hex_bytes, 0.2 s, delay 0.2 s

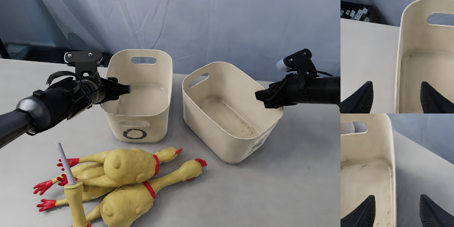R 253 509 469, -47 66 59, 82 8 57, 50. L -176 511 486, 4 66 75, 100 -6 0, 50. Camera 651, 0 79 61, 100 0 0

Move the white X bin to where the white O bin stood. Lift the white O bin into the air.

7FD7FF8088037F0805EAF7FC80B8008007EF80BEB2
